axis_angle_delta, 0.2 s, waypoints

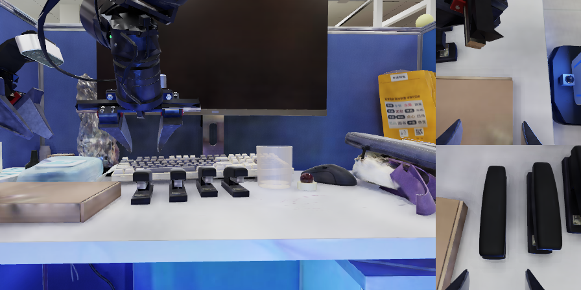R 424 114 98, 62 10 -78, 20 -98 3, 44. L 355 244 118, 1 -70 -71, -100 -4 2, 46. Camera -32 -5 117, 100 1 -4, 1 -100 0

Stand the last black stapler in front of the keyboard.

right position: -4.0 -2.3 2.0; rotation: 0.40 -0.66 -0.63 1.5; gripper: 5.2
left position: 0.0 0.0 0.0; rotation: 0.79 -0.49 -0.37 0.1; gripper: 4.6
